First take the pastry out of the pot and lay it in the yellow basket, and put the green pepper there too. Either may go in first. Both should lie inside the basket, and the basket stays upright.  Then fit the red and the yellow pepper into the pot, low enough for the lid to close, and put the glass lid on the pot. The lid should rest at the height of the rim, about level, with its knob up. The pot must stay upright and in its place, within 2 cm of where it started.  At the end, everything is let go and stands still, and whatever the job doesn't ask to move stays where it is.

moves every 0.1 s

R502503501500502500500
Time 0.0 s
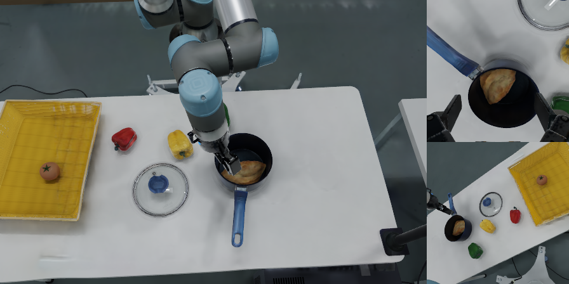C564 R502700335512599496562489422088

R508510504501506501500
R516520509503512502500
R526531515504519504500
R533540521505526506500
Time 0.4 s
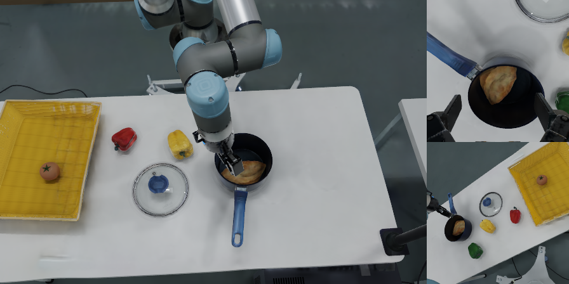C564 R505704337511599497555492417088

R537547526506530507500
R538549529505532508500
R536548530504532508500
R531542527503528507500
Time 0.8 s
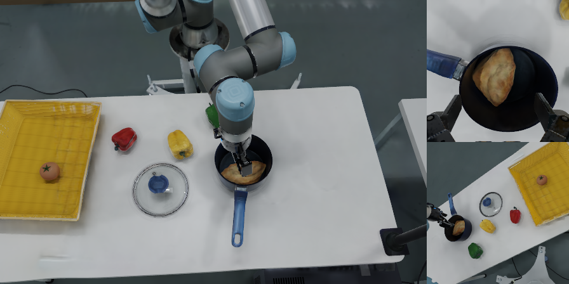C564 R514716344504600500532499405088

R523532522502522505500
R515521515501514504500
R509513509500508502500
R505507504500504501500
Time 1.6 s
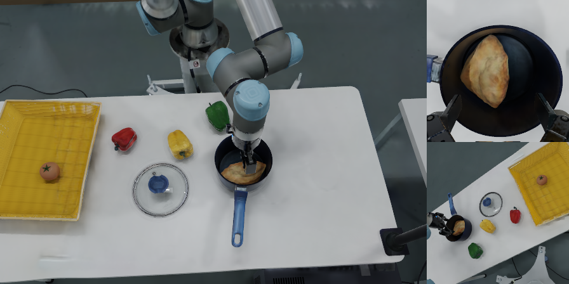C564 R519722348500600501517501401088

hold
hold
R501506498500495500470
R502511497500490500470
R503513497500488500470
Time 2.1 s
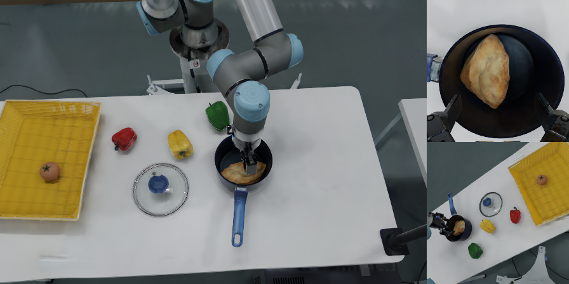C564 R519723348500600501519501402088

R502517497500490500490
R501519498500493500483
R501522499500496500500
R500523500
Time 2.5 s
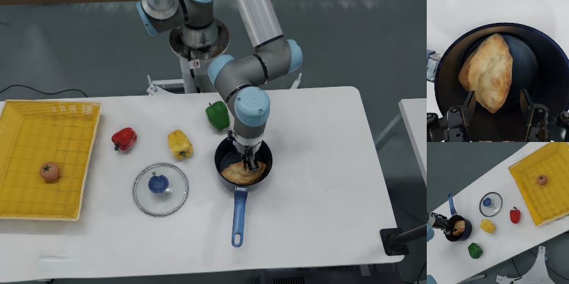C564 R520728347500600501527501404058

R500524500
R500525500
R500525500
R500525500
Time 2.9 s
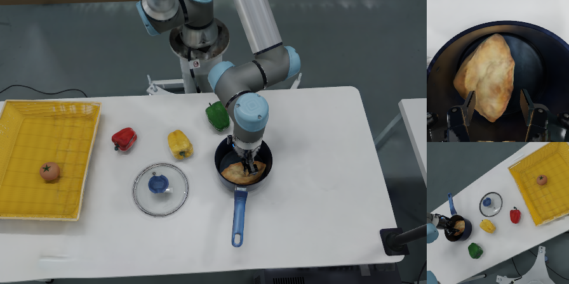C564 R520733347500600501527501404058

R500520500
R500519500
R500519500
R500518500
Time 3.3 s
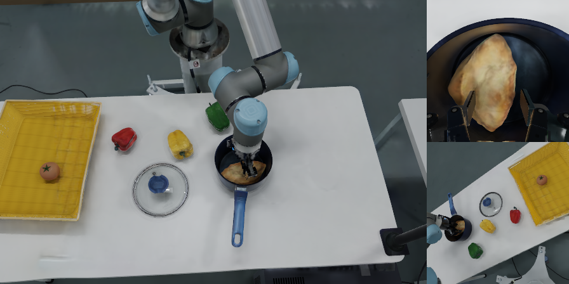C564 R520739347500600501527501404058

R500517500
R500514500
R500511500
R500507500500500500460
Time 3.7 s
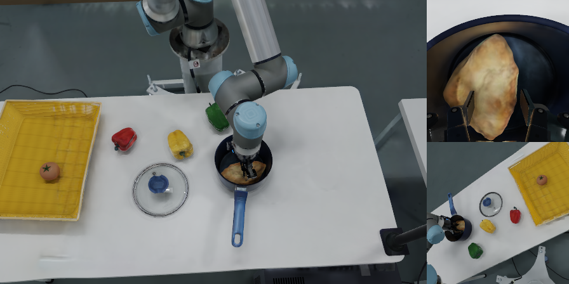C564 R520742347500600501527500404058

R500504500500500500460
R500501500500500500460
hold
R499500500500500500460
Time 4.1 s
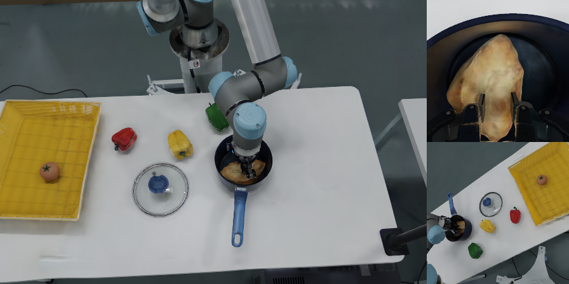C564 R520743347500600500527500404025

R499499500500500500469
R499499500500500500481
R500499500500500500482
R500493500500500500485
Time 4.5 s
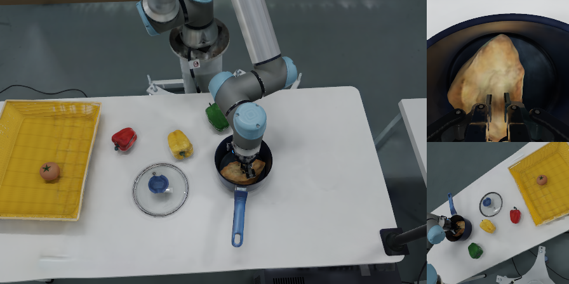C564 R520743347500600501527500404016

R500487500500500500485
R500481500500500500485
R501476499
R501474500
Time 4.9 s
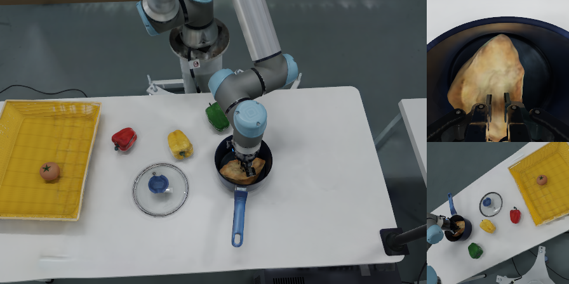C564 R519740348500600501527501404016

R501473500
R501473500
R501472500
R501472500
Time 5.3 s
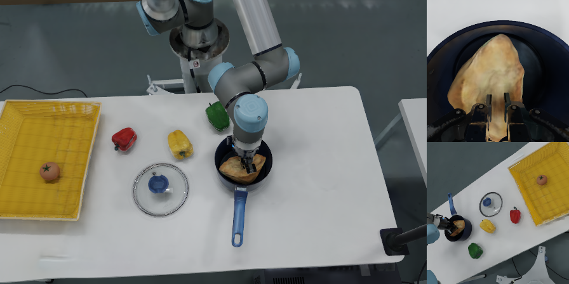C564 R519735348500600501527501404016

R501472500
R501477499
R502477499
R502477499
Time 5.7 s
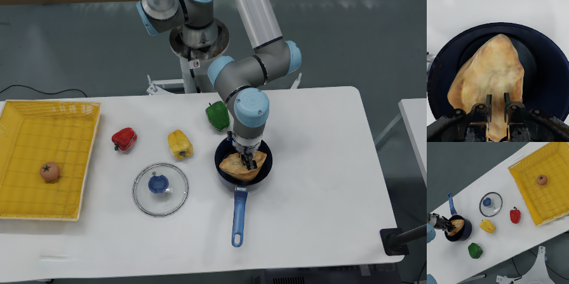C564 R519729348500600501527501404016

R502475500
R502474500
R501473500
R501472500
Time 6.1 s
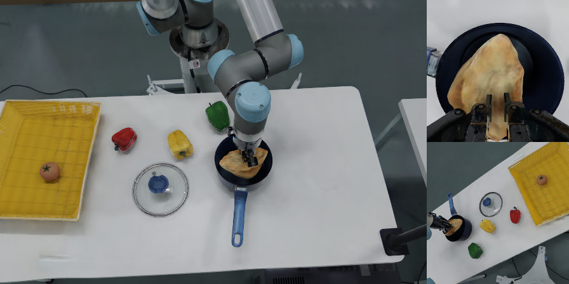C564 R519724349500600501527501404016

R501472500
R501472500
R502477500
R502483500
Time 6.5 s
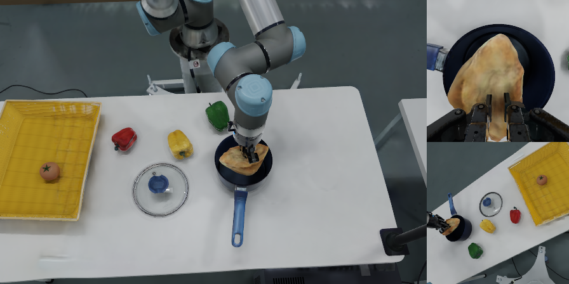C564 R519717349500600501527501404016

R502489499
R501493499
R501495499
R501496499
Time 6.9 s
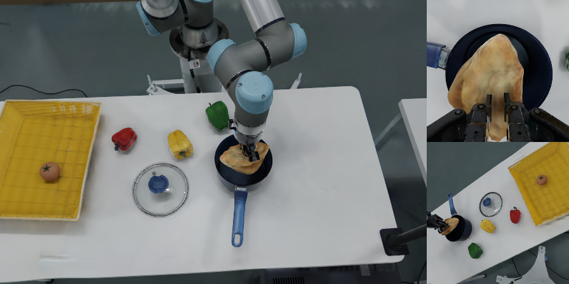C564 R519716349500600501527501404016

R501498499
hold
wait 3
R493501498
R475502492
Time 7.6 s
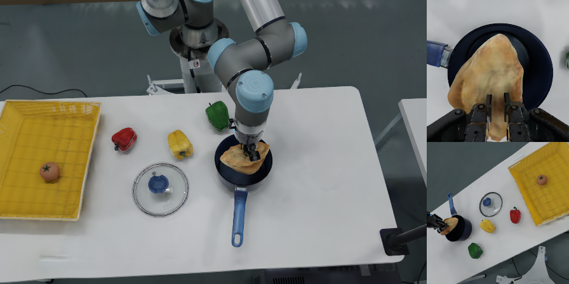C564 R519715348500600500527500404016

R447502484
R412503476
R376505472
R393505478
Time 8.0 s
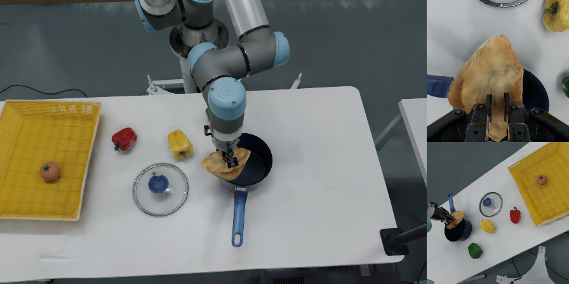C564 R502715343500600500527500404016

R368506482
R400505489
R370506495
R399505498
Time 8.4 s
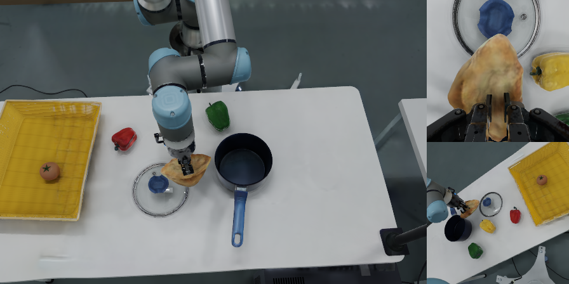C564 R478716340500600500527500404016

R366506507
R396505508
R364506520
R395505518
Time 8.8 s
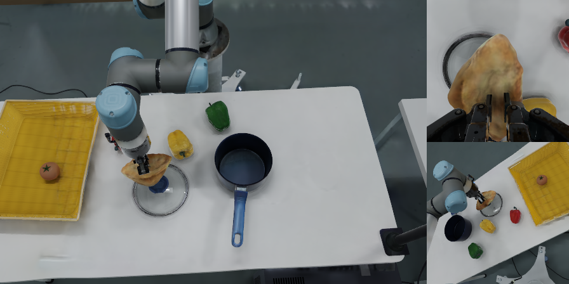C564 R445717341500600500527500404016

R366506532
R397505528
R374507543
R404506536
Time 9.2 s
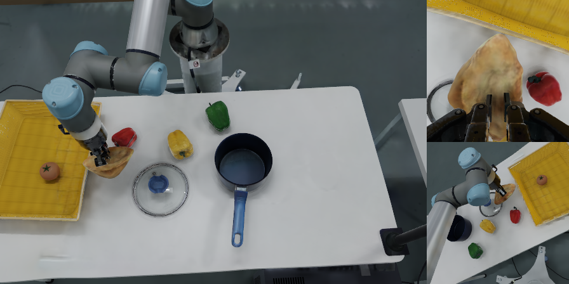C564 R418718348500600500527500404016

R386507550
R379507562
R402506553
R403506558
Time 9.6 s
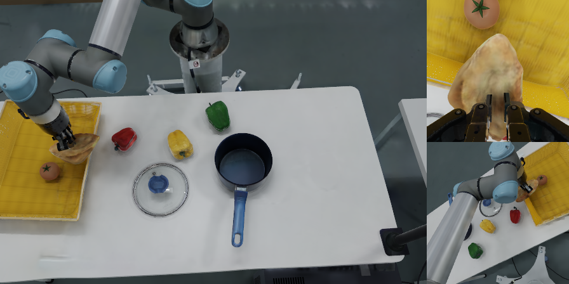C564 R394719359500600500527500404016

R416506556
R432505548
R452504535
R471503522
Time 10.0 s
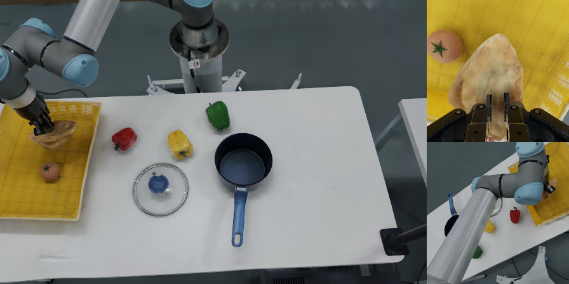C564 R374719372500600500527500404016

R485503512
R493502507
R496502504
R498502502
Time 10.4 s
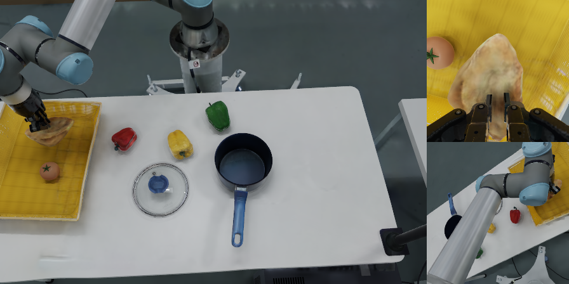C564 R371720374500600500527500404016

hold
hold
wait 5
R501506499
R501512500
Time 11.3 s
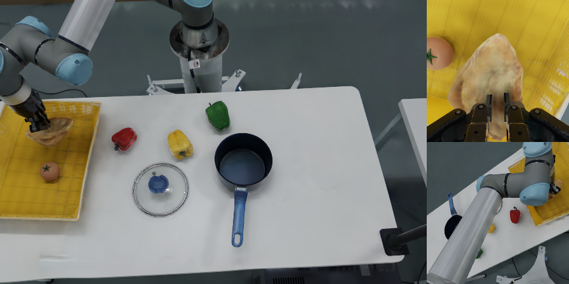C564 R371720374500600501527500404016

R500517500
R501522501
R500524501
R500525501
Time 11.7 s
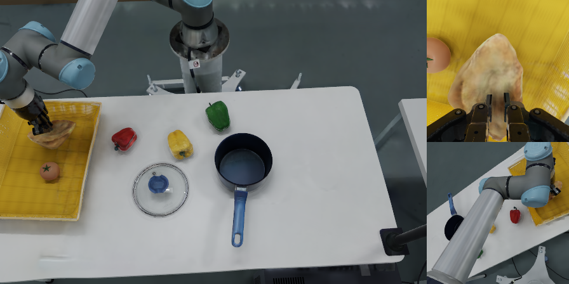C564 R371725374500600500527500404016

R500526501
R500526501
R500522501
R500522501
